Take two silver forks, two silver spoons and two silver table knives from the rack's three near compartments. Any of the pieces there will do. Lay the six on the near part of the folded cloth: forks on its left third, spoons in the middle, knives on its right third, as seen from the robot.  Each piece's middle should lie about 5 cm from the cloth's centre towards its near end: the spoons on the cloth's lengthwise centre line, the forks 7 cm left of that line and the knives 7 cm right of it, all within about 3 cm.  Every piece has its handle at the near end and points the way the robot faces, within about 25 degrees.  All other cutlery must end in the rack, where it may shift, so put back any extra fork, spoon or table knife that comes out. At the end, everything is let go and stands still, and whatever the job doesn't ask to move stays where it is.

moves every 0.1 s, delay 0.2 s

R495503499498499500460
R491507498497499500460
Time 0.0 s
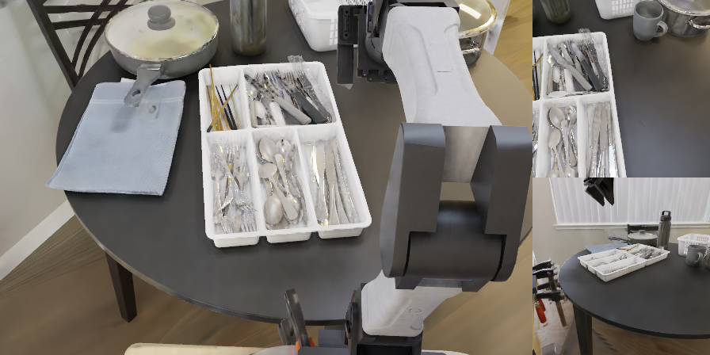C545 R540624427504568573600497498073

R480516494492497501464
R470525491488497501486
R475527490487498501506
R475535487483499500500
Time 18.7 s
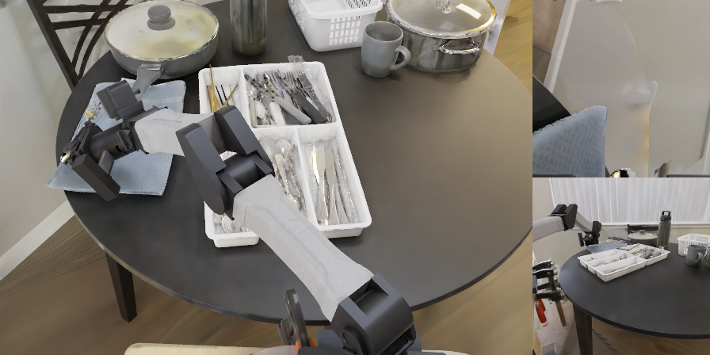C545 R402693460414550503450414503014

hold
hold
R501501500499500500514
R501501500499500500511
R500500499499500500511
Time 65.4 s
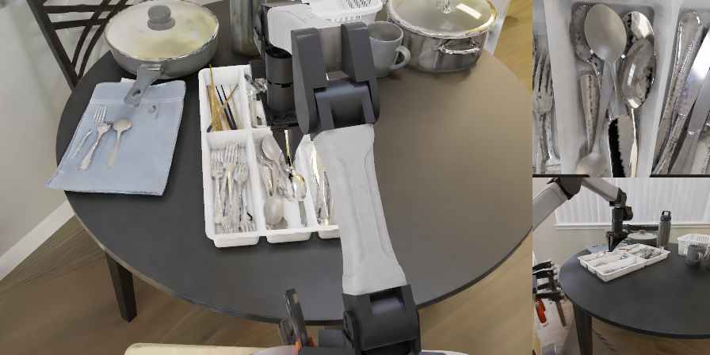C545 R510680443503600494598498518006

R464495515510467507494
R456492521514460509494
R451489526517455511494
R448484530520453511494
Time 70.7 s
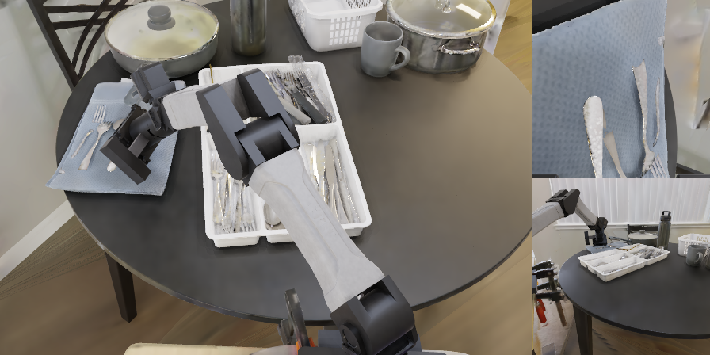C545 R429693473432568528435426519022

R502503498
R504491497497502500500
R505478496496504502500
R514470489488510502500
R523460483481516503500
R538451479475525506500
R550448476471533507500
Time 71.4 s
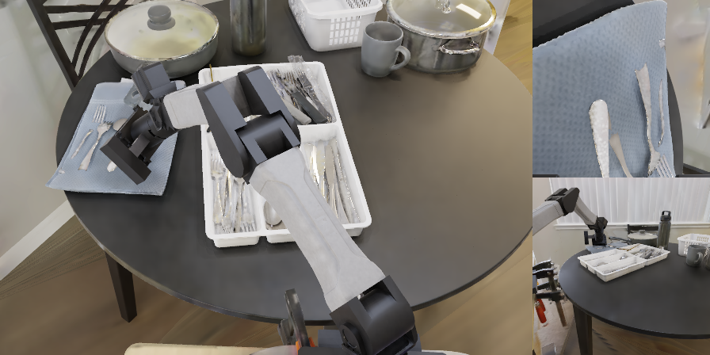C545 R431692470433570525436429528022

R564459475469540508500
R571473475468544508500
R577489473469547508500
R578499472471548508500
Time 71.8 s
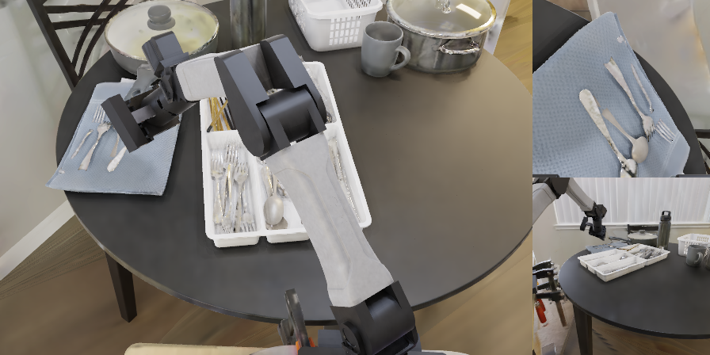C545 R446676464436571528456436563022

R578503472475550510500
R574500477480551511500
R572494482486552514500
R569490485491552515500
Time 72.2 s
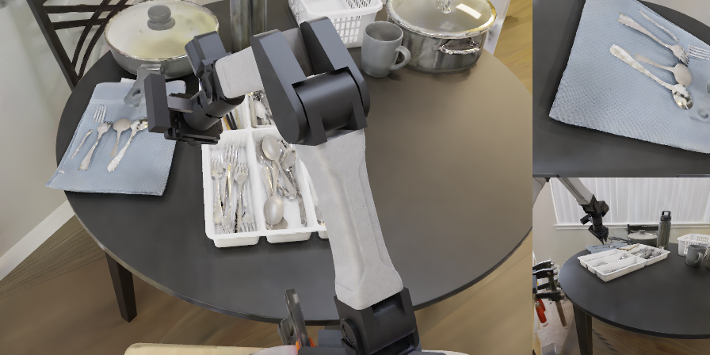C545 R471680452446578531495460592022

R568489486495553516500
R567490486497553516500
R565492486500553517500
R565494485501553517500
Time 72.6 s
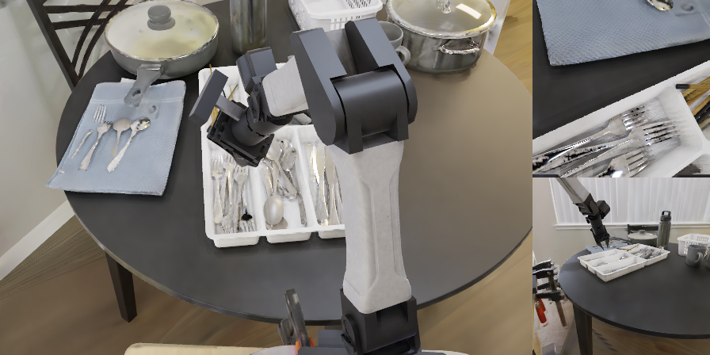C545 R494681443456578545544475586022

R563495485504552518500
R561495485506552517500
R554495488507547516500
R548494491508543514500
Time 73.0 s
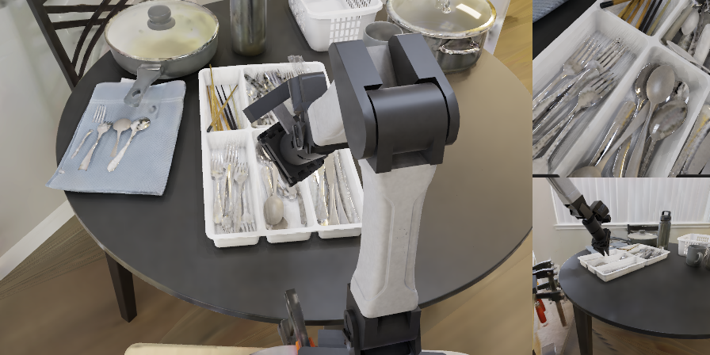C545 R515684434473575560583487554022

R539493495509536512500
R533493496509531510500
R524493499508524507500
R518492501507518505500
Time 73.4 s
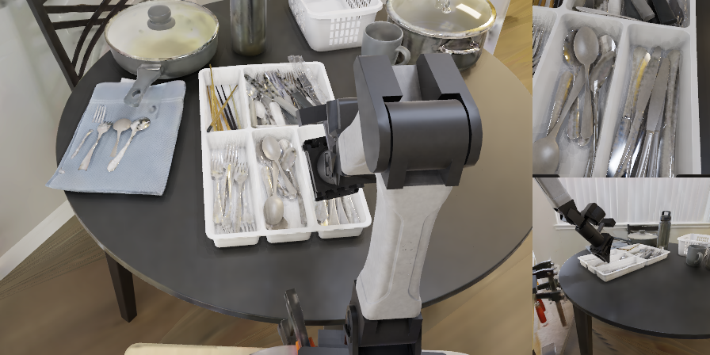C545 R528685429488571569598496521022

R511491504506512503500
R508491504505509502500
R507492504505507501500
R506493502504506500500
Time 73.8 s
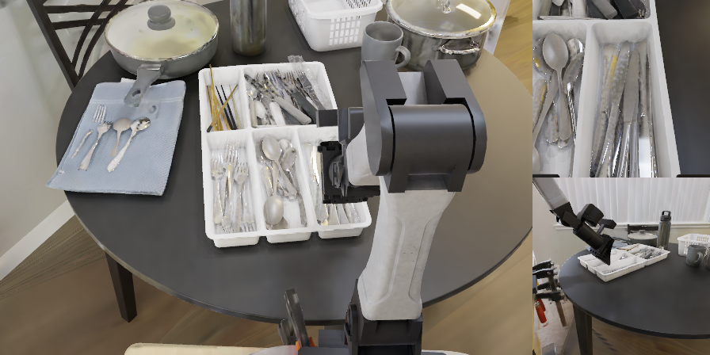C545 R531685429493569572600500510022

R506494502504505500500
R506494501503505500500
R505495501502504500500
R504497501502503500500
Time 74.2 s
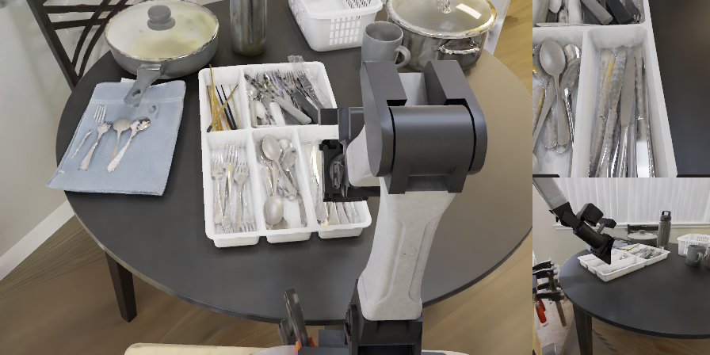C545 R532684429495568573600500507022

R503499500
hold
hold
hold
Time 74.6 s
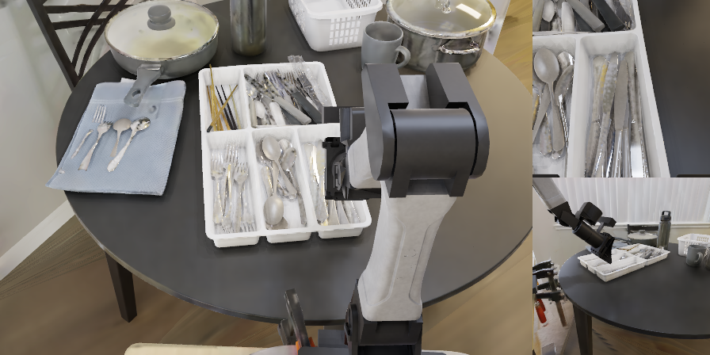C545 R533683429497566575600500504022

hold
R499501507
R499503513
R499506527499500500500
R499510541
R498508538499499500500
R499513533498500500500
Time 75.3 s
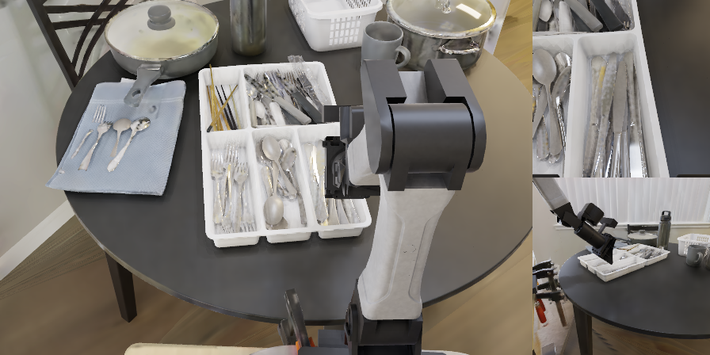C545 R533685435497567574600500504022

R499517527497500500500
R499520524496500500500
R499521516495500499500
R499520510495500499500
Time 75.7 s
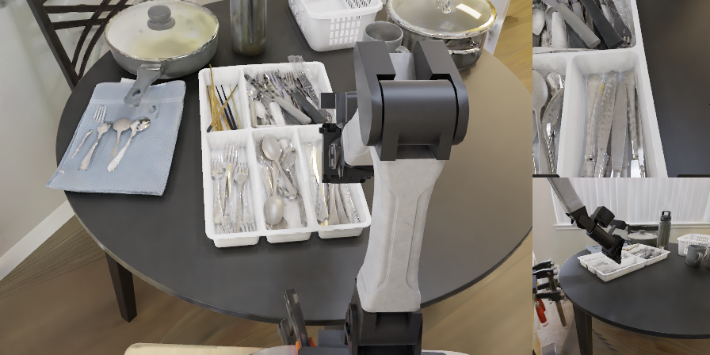C545 R533688444497568573600500504022

R499517506496499500500
R499518503495499500500
R498517503496499500500
R498516504496499500500
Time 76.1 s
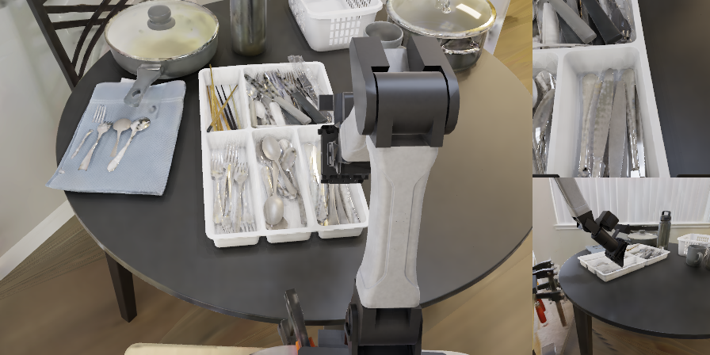C545 R533692445498570571600499504022

R498515502496499500500
R498514501496499500500
R498513499496499500500
R498513499496499500500
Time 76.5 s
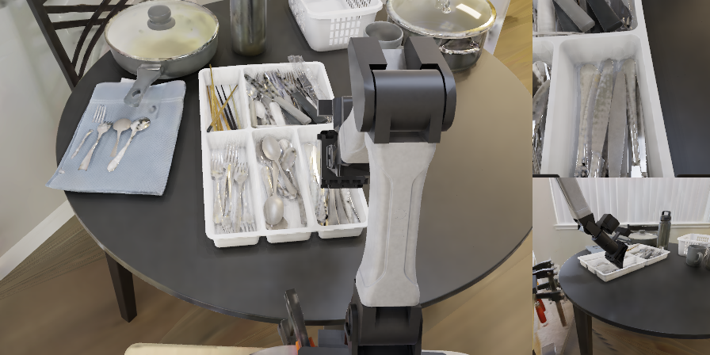C545 R533694444498572570600499504022

R498512500497499500500
R498511500497499500500
R498511500497499500500
R498511500497499500500
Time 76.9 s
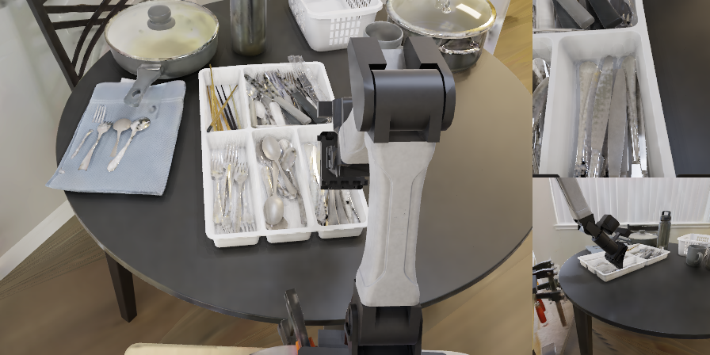C545 R533695444498572569600499504022

R498511500497499500500
R498508501
R498502503
R499500503
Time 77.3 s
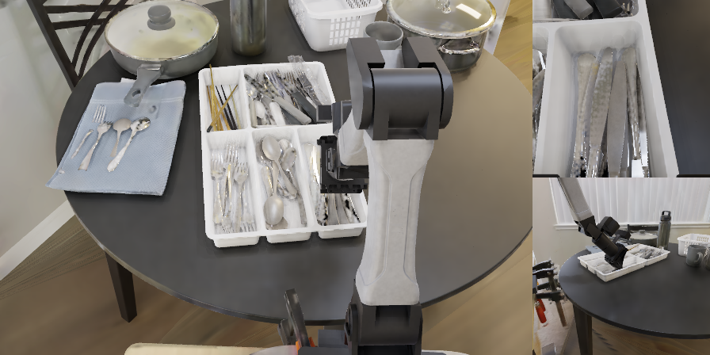C545 R533698443498574567600500504022

hold
R499502498
R499502497
R500501498
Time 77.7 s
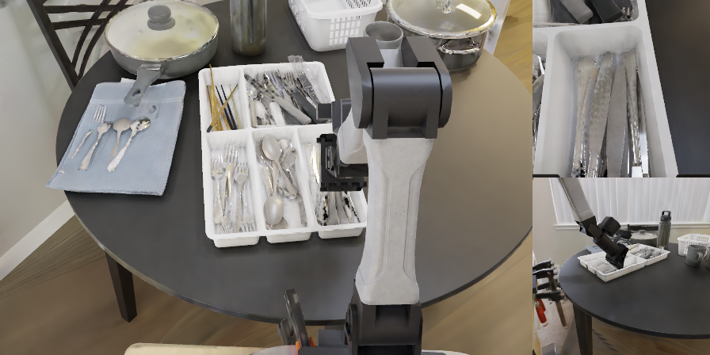C545 R533697445498573568600500504022

R500501498
R500501498
R500501498
R500501498
R500501498
hold
R500500499499500500478
R500500500500500500478
R500500500500500500492
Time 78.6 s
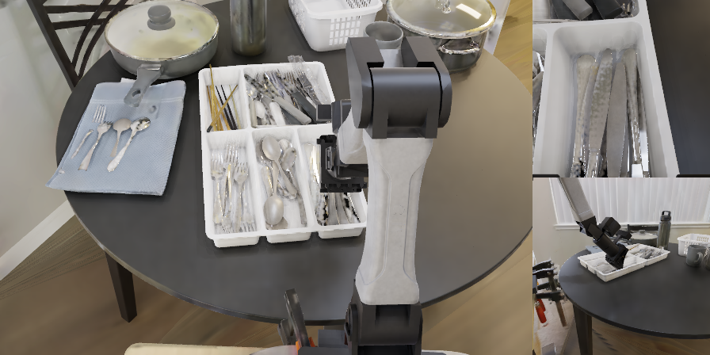C545 R533698444498574567600499504008

R500500500500500500493
R500500500500500500493
hold
R500494500
R500487500
R500476499
R500464499
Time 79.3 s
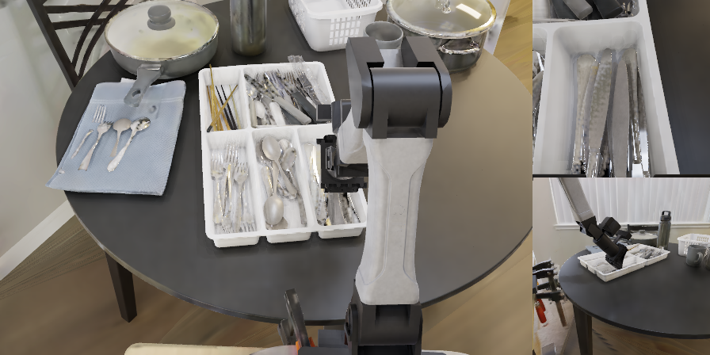C545 R533698444498574567600500504008

R500451502
R500442507504500500493
R500449507504500500493
R500461504503500500493
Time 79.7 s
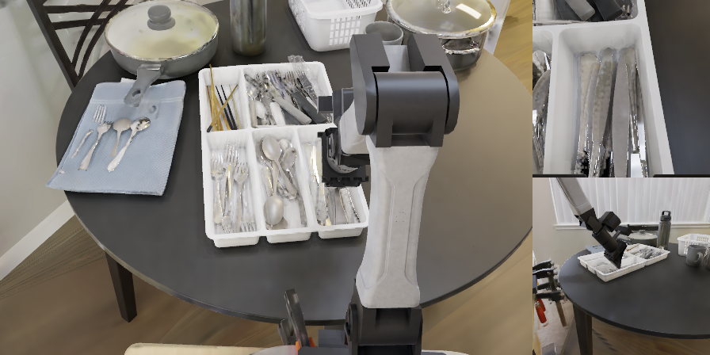C545 R533689443498576565600500504008

R500477501
R500486499
R500487501
R500485505505500500493
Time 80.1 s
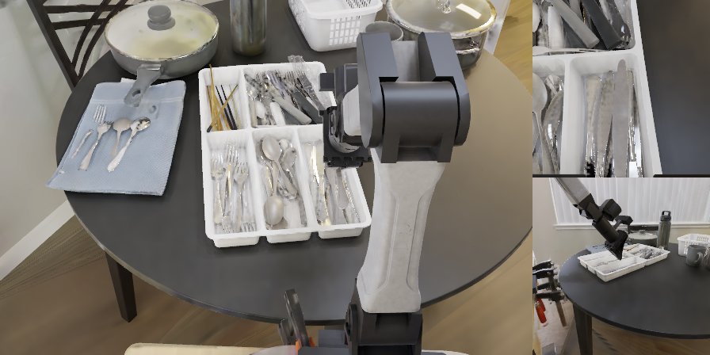C545 R533683443498577564600500504008

R500483508506500500493
R500483508506500500493
R500484508506500500493
R500487506505500500493
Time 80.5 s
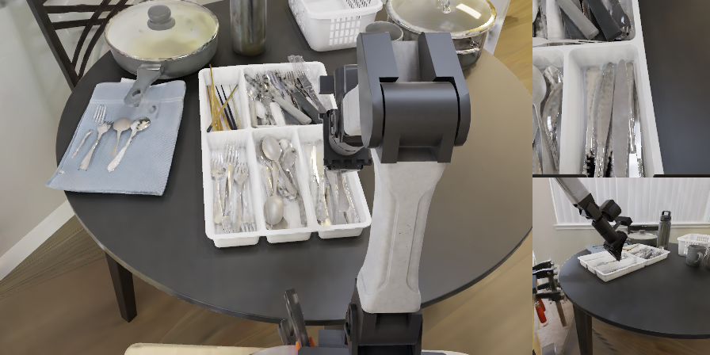C545 R533682442498577564600500504008

R500493505503500500493
R500498503
R500500502
R500500503
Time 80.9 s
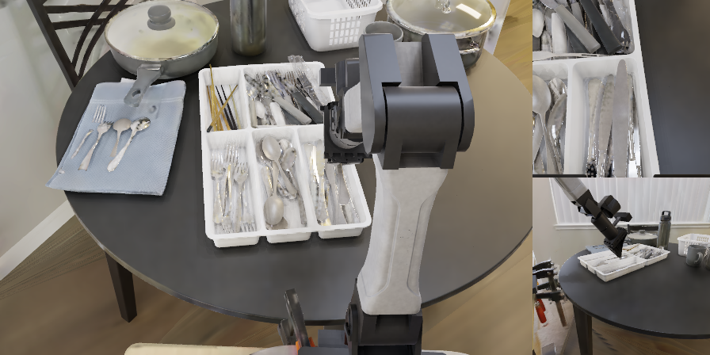C545 R533679443498575566600500504008

R500500502
R500500502
R500500502
hold
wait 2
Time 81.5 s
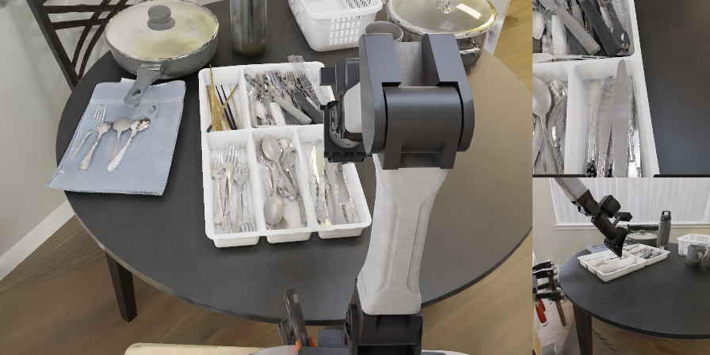C545 R533679444498574567600500504008

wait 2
R495500502
R491499504499499500493
R478496511498498500493
R465495516496497500493
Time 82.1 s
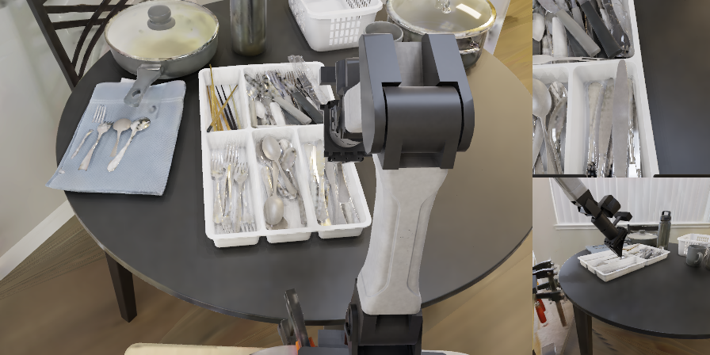C545 R533678445498573568600500504008

R450499519493496500493
R443505516489497499493
R441511511487499498493
R442513508486501496493
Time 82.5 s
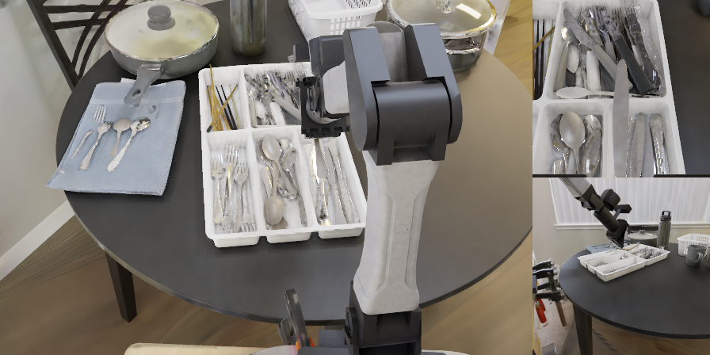C545 R520671455492570571599499511008

R444514507487503495493
R446514507488505494493
R447516505490506494493
R447518504491507493493
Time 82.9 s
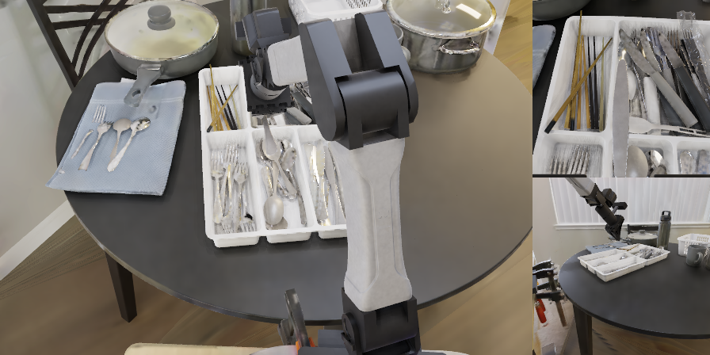C545 R493668465489572569598499518008

R447524502492508493493
R447528502493510494493
R450538499493512495493
R453546497493513497493
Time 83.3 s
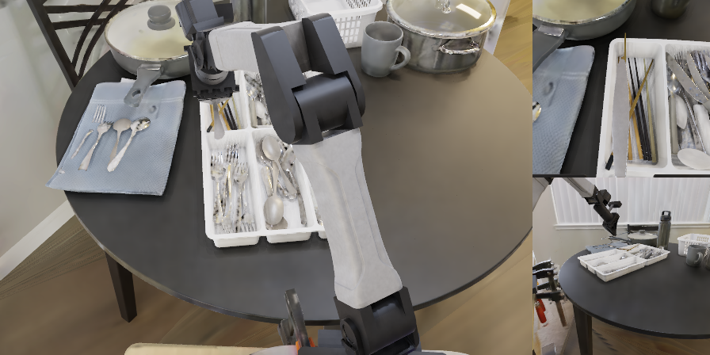C545 R470667472490571570599497516008

R464552492492513498493
R474555489492512499493
R485551488492511499493
R489546490493510499493
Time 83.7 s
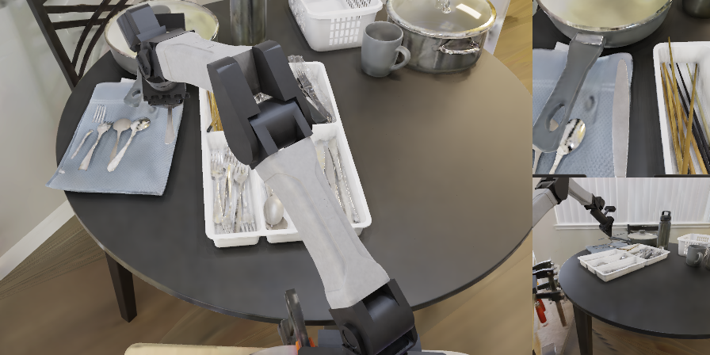C545 R451675475493570571600500510008

R491540491495509500493
R490536490495507500493
R491534488495505500493
R491533489496504500493
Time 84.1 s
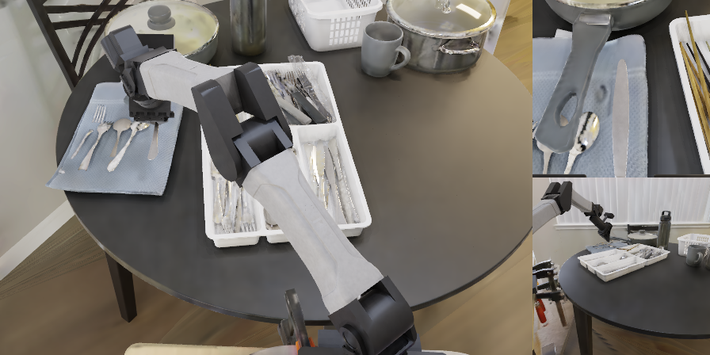C545 R446684475495571570600504504008

R494532488495504499493
R495530490496504499493
R497526492496503499493
R501524491496503498493
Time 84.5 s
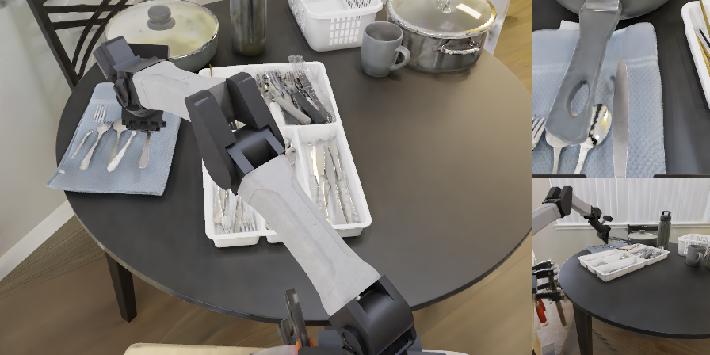C545 R442687474493571570600507503008

R501522492496503498493
R501522491496503498493
R502522491496502497493
R503523490496502497493
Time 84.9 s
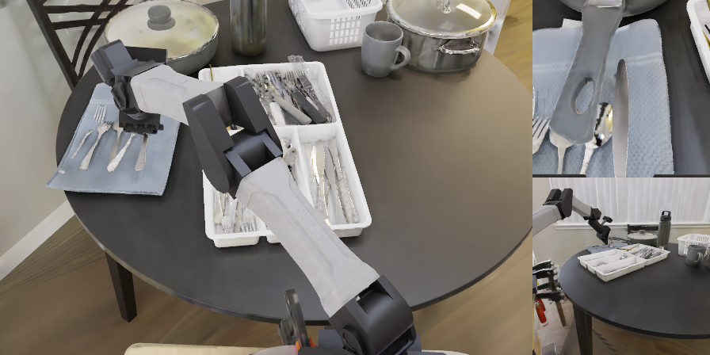C545 R441688474493571570600508502008

R503523490496502497493
R504523490496502497493
R504523491496502497493
R504523491496502496493
R505521492496501496493
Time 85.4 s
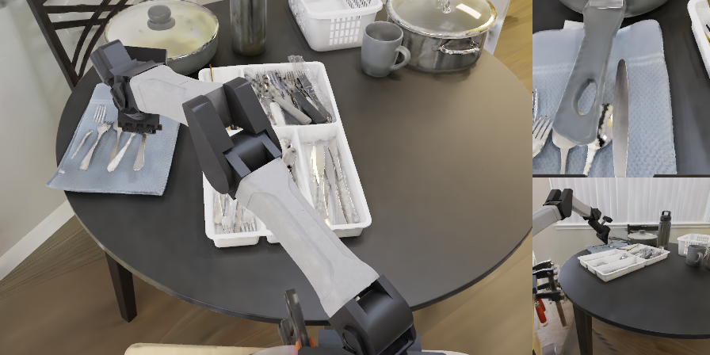C545 R440689474493571570600509501008

R505514494497501497493
R503502497
R502494500
R501493501
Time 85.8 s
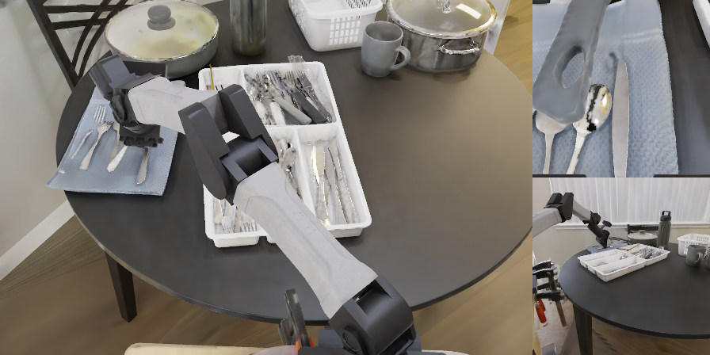C545 R441696471496574567600505500008

R501494501
R500494501
R500494501
R499493502
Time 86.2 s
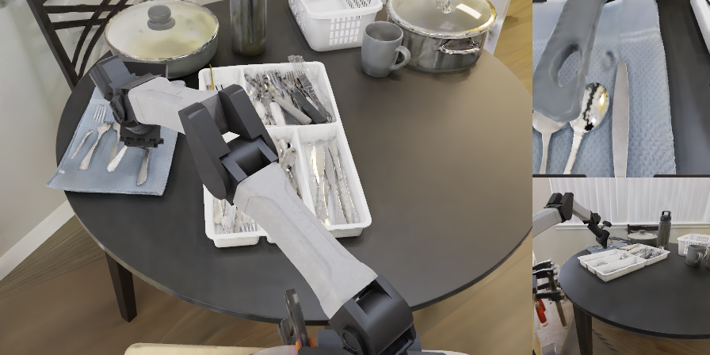C545 R442696471497574567600505500008

R499493502
R499493502
R499493503
R499493503
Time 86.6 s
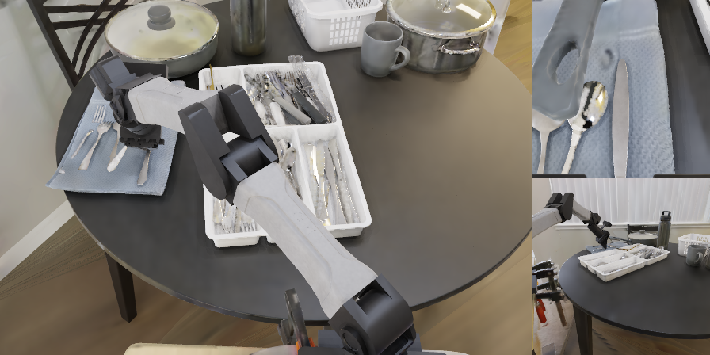C545 R442696471497574567600504499008

R498493502501500501515
R498493502501500501515
R499494502501500501514
R499494502
R499495502
